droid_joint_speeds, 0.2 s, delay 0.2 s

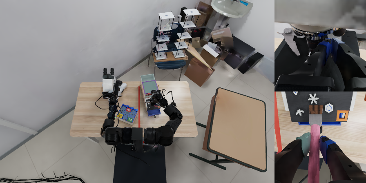R joints 53 31 -53 80 53 -27 -89, 322 -132 187, 1 1 -100, 19 -98 -1, 12. L joints -23 -25 21 66 -33 18 -9, 461 248 218, 98 15 -10, 16 -99 0, 0. Camera -167 -11 1354, 47 2 -88, 1 -100 -2

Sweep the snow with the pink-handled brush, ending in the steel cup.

[-0.03, 0.00, 0.01, 0.02, -0.01, 0.00, 0.01, 1.00, 0.01, 0.00, 0.01, 0.03, 0.00, 0.01, 0.04, 1.00]
